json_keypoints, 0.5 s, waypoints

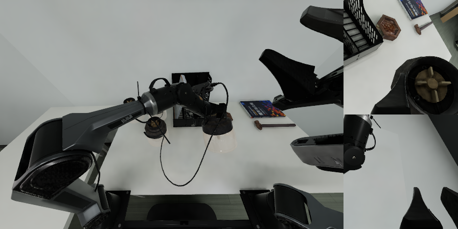R 136 -93 511, 52 80 32, -39 -11 91, 35. L 279 -128 237, 22 -72 -66, -53 -65 54, 76. Camera 1 40 539, 68 3 -73, 0 -100 -3
{"right": {"points": [74.4, -189.0, 473.4, 147.2, -90.5, 486.3, 125.4, -96.5, 536.6]}, "left": {"points": [252.8, -42.0, 316.0, 253.4, -159.9, 263.0, 304.6, -97.1, 211.2]}}

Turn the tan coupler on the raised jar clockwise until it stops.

{"right": {"points": [74.9, -188.2, 472.5, 123.3, -76.4, 491.2, 150.2, -108.1, 528.0]}, "left": {"points": [244.5, -201.9, 251.0, 250.3, -299.7, 171.6, 319.2, -263.9, 170.6]}}
